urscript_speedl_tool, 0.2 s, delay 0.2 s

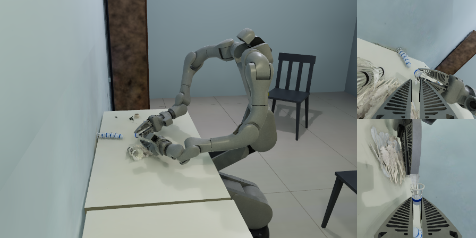R -233 764 1842, -72 22 -66, -30 -95 1, 20. L -190 764 1769, -59 12 80, 56 -65 52, 19. Camera 816, 0 34 94, 100 0 0

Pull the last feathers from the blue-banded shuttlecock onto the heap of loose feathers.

speedl(in_tool([0.000, 0.000, 0.000, 0.00, 0.00, 0.00]), a=5) # right
rq_move(255) # right
speedl(in_tool([0.002, 0.002, 0.000, 0.00, 0.00, 0.00]), a=5) # left
rq_move(215) # left
